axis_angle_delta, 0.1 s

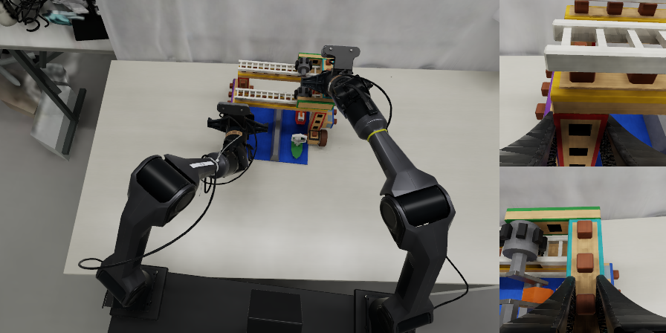R 546 -123 221, 71 4 -70, 5 -100 0, 15. L 494 105 110, 92 3 -40, 2 -100 -1, 31. Camera -38 35 950, 39 3 -92, 11 -99 2

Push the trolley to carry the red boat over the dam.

right position: 0.0 -0.9 0.0; rotation: -0.72 0.29 -0.63 1.1; gripper: 1.5
left position: 0.0 0.0 0.0; gripper: 0.0
